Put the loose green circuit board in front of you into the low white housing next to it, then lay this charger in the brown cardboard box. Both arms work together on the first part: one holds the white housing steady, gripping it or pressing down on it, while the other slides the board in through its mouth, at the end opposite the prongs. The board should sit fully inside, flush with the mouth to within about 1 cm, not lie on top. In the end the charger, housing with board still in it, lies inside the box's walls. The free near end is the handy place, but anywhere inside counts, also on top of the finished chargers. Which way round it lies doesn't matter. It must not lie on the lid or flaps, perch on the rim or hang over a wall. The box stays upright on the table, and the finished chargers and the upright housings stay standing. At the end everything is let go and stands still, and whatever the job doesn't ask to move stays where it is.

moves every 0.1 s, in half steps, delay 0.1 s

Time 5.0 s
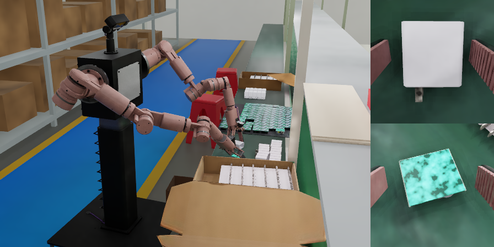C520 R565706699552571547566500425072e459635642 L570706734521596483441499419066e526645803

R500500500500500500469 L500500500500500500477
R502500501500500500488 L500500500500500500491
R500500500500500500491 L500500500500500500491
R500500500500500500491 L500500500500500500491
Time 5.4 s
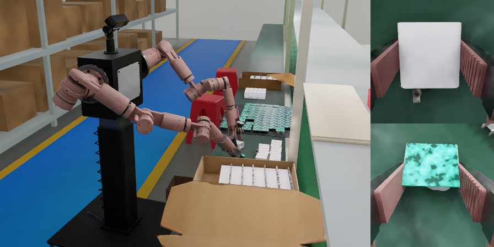C520 R565706699552571547566500425046e459635642 L570706734521596483441499419047e526645803

R500500500500500500491
R500494500500504500490 L499494497500502500490
R501488498498508499490 L496488495500506500490
R489488496498524499490 L490484490500524500490
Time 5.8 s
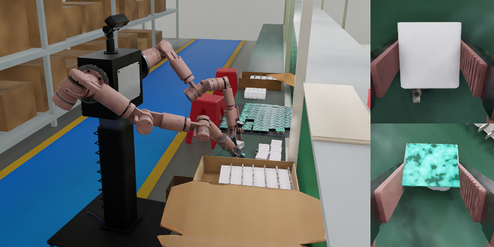C520 R566704699554571545564500423046e457639642 L569706734521596483440499420047e526645804

R478490495500538500490 L484484484500540500490
R467496493499544497490 L482488483500556500490
R464498491499550497490 L482494483500568500490
R460498494498552499490 L483498486500570500490
